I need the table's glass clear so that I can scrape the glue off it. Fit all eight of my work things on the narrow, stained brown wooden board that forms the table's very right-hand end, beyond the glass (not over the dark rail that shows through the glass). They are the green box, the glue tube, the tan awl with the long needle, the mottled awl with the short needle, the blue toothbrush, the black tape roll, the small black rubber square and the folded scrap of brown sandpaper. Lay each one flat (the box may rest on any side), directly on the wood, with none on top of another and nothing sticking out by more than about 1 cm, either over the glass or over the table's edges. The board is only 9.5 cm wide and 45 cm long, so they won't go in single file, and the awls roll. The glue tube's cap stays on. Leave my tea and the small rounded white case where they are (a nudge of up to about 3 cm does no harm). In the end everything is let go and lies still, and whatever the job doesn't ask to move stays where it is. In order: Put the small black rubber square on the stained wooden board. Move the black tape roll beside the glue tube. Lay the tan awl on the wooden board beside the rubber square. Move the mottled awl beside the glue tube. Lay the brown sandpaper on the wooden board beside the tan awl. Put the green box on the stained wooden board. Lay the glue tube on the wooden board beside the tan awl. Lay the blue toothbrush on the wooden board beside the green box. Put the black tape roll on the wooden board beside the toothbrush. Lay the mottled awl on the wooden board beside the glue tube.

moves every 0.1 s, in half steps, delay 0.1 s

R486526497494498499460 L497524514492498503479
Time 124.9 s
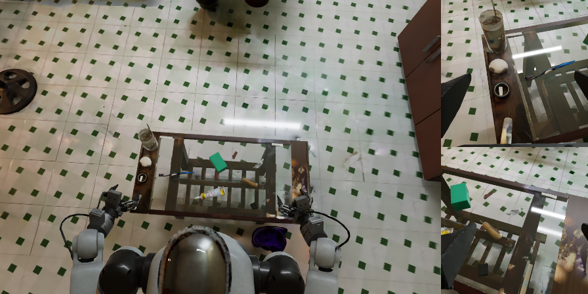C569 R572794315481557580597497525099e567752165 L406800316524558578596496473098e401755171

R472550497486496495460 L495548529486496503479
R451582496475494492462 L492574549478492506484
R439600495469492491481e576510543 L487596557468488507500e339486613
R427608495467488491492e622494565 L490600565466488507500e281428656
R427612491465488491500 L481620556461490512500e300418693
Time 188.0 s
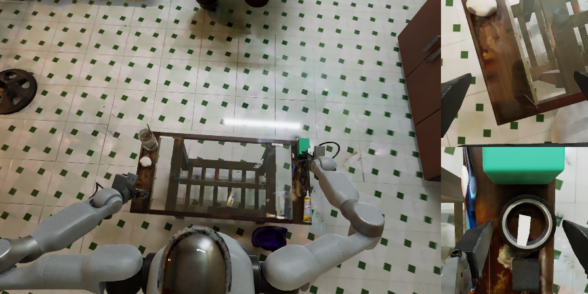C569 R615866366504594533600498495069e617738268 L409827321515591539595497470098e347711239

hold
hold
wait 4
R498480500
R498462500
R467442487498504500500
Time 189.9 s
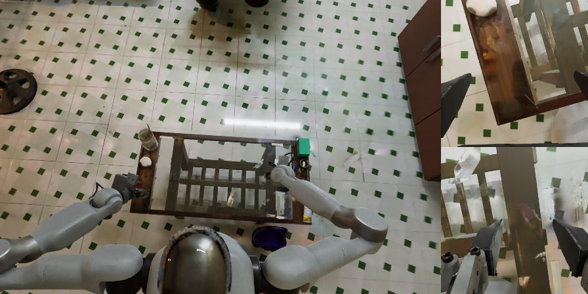C569 R567852343508597523598497479051e617739266 L409827321515591539595497470098e347711239

R374500439494506505500
R374500439494506503500
R374500437494506503500
R374502437494508505500e442568525
R378506437494508505500e436568526
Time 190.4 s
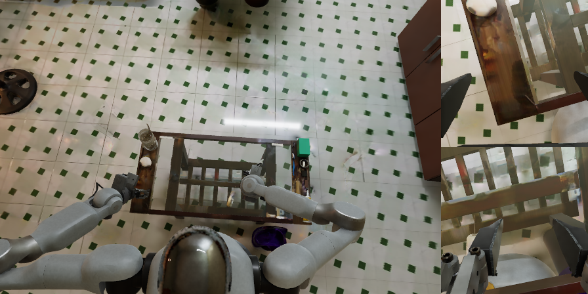C569 R537852328508598518596497472051e607751274 L409827321515591539595497470098e347711239

R401512453496504502500
R427514466498502502500
R468512483
R493506495
R504502504
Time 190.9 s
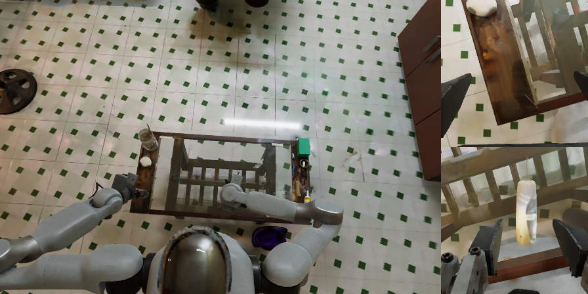C569 R518855318506599514595499469051e596762278 L409827321515591539595497470098e347711239

R504500504
R504500504
R502500504
hold
hold
hold
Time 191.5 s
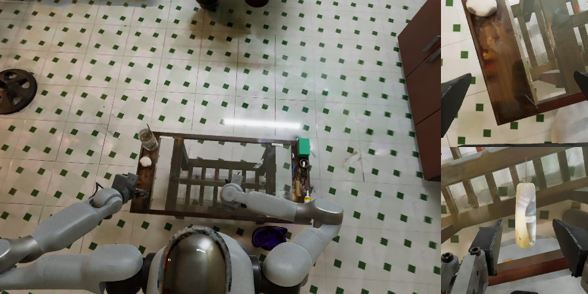C569 R518855319506599515595498468051e596762278 L409827321515591539595497470098e347711239

R500522498
R498544496
R497550494498498498500
R498544496
R498530500
R500522498
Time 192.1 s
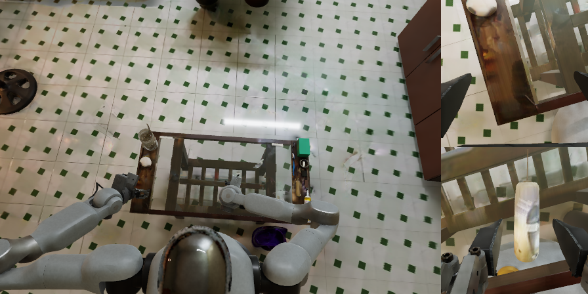C569 R518864319507599515595498469051e594764278 L409827321515591539595497470098e347711239

R498510500500498502463e499492510
R496504498500498502463e501492510
R498500500500500500473
R498500498500500500488
R498500498500500500488
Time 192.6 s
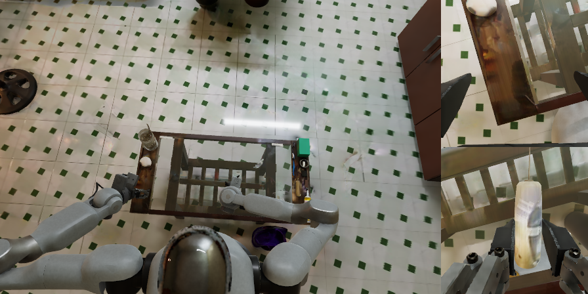C569 R518866319507599515595498469026e594764278 L409827321515591539595497470098e347711239

R498500498500500500488
R498486498
R498472498
R496458500
R498450502
R496466502
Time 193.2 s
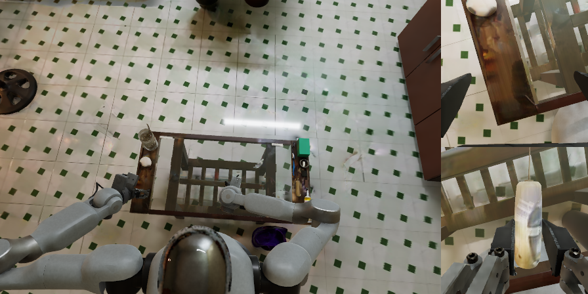C569 R518860318508599515595497470026e595762279 L409827321515591539595497470098e347711239

R496486502e505488510
Re503490508
hold
hold
hold
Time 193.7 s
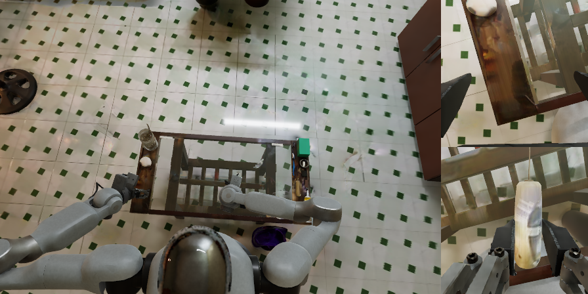C569 R518857319507599515595498469026e597759280 L409827321515591539595497470098e347711239

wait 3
R526490496
R551480489500496500490
R593484482500492500490
R614490476500490500490
R634496472500490498490
R628496472500488500490
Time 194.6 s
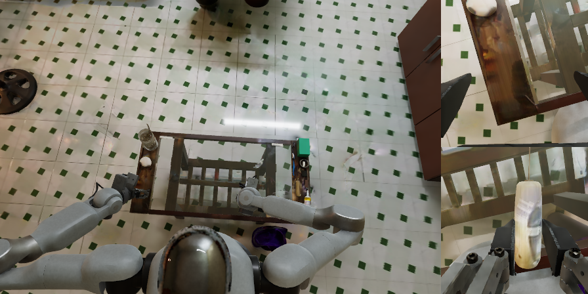C569 R537855315506599515597498474026e611748270 L409827321515591539595497470098e347711239

R630498472500488498490
R632500472500488498490e552426407
R632502470500488498490e542426408
R636502472500490498490
R636508474500490498490
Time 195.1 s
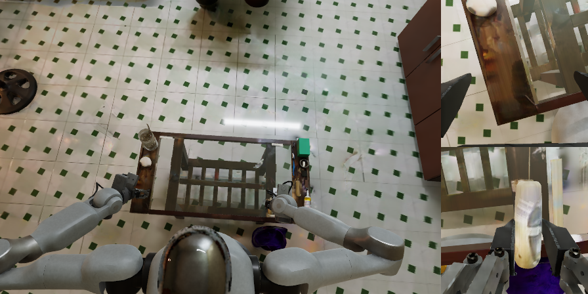C569 R569854308503599516599499485026e625729249 L409827321515591539595497470098e347711239

R640514473500490496490
R622526473500490496490
R604534477500492496490
R567542482498494496490
R545544488
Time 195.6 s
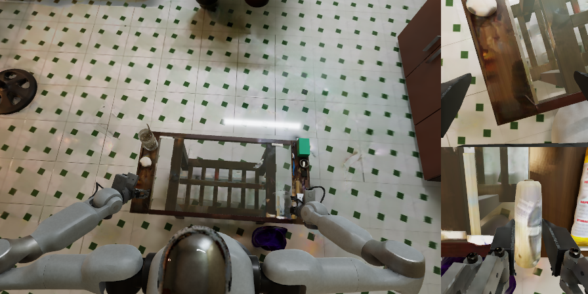C569 R596859303502599517600499494026e628717239 L409827321515591539595497470098e347711239

R516536495
R508528497
R502514500500498500514
R502506500500498500509
R504502500500498498506
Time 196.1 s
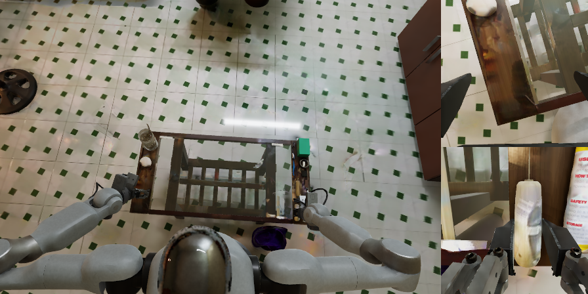C569 R599865302502599516600499494031e628720240 L409827321515591539595497470098e347711239

R504502500
hold
hold
hold
hold
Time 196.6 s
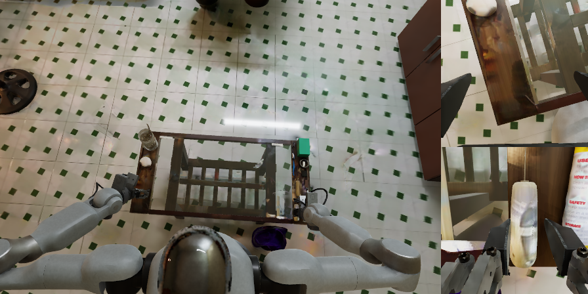C569 R599865302503599516600498495034e628719240 L409827321515591539595497470098e347711239

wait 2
R500484498
R500468498
R500434502
R499410508
R497390512502502502540
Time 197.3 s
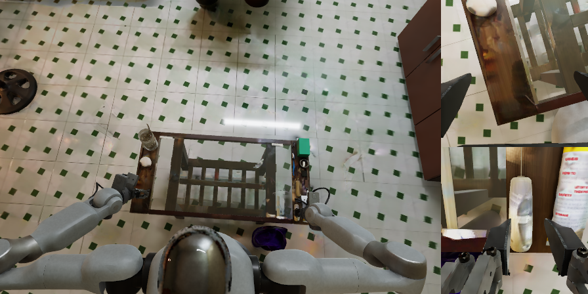C569 R600857301504599515600497496034e628714237 L409827321515591539595497470098e347711239

R495382512502500504540
R500376518504500502540
R502376524504500502535
R509382537502500502523
R520388548502500502513e490444483
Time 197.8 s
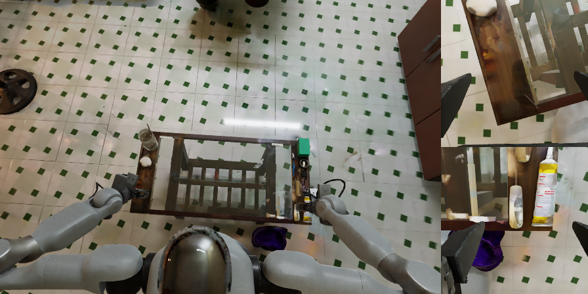C569 R602829304503599515600498496090e627699226 L409827321515591539595497470098e347711239

R539430575e497450536
R554470591
R554532584
R545574576e512566571
R528588540
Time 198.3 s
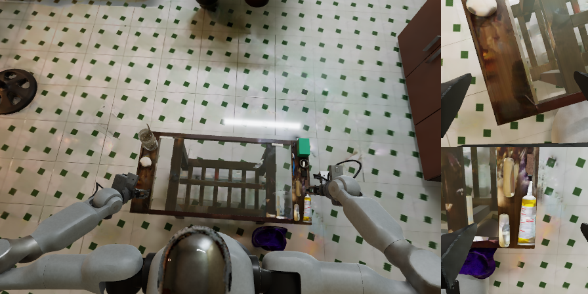C569 R611821320503599516600498496098e627693233 L409827321515591539595497470098e347711239

R516580521e501526558
R507548505e498494546
R499516506e497486530
R494502503
R496498502
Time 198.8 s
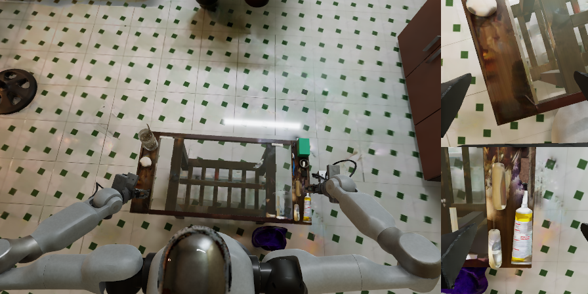C569 R614834323503599516600498496098e628699242 L409827321515591539595497470098e347711239

R496498504
R496498502
R496496504
R498498504
R498500500
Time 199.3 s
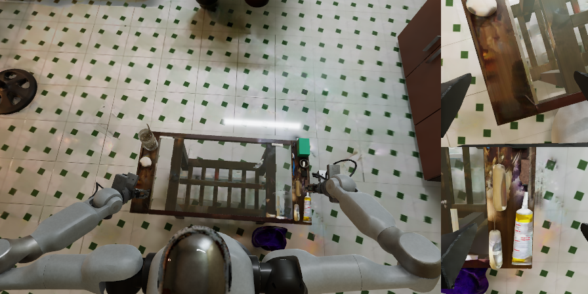C569 R613833324503599516600498496098e628699242 L409827321515591539595497470098e347711239

hold
hold
hold
hold
hold
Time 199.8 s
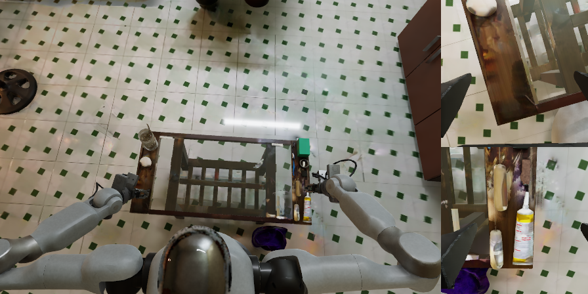C569 R613833324502599516600498496098e628699242 L409827321515591539595497470098e347711239

hold
hold
hold
hold
hold
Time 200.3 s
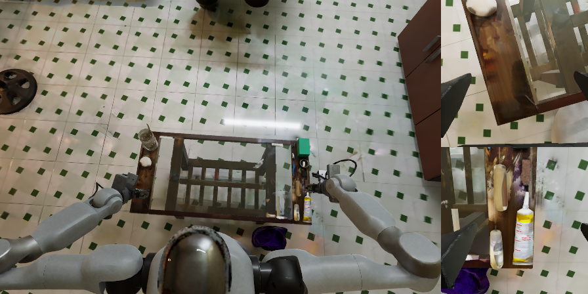C569 R613833324502599516600498496098e628699242 L409827321515591539595497470098e347711239

hold
hold
hold
hold
hold
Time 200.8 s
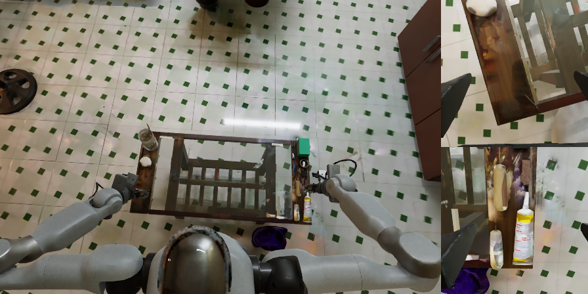C569 R613833324502599516600498496098e628699242 L409827321515591539595497470098e347711239

done
